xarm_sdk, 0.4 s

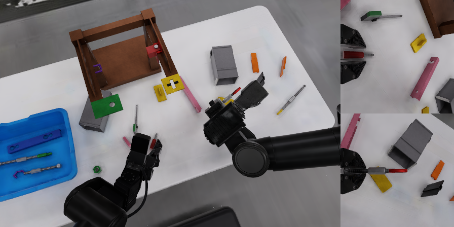R 462 -233 74, 46 -31 -83, -85 -43 -31, 8. L 428 11 20, 57 -41 -71, -59 -81 0, 22. Camera 227 17 817, 33 -11 -94, -32 -95 0
right.set_servo_cartesian([461.6, -233.4, 73.7, -159.6, -27.5, -72.7])
right.set_gripper_position(63)
left.set_servo_cartesian([428.3, 11.0, 19.5, -179.8, -44.9, -36.0])
left.set_gripper_position(183)

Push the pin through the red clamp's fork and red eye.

right.set_servo_cartesian([471.3, -228.2, 78.0, -153.6, -40.7, -65.3])
right.set_gripper_position(0)
left.set_servo_cartesian([428.0, 10.2, 20.0, -179.7, -44.9, -36.1])
left.set_gripper_position(0)
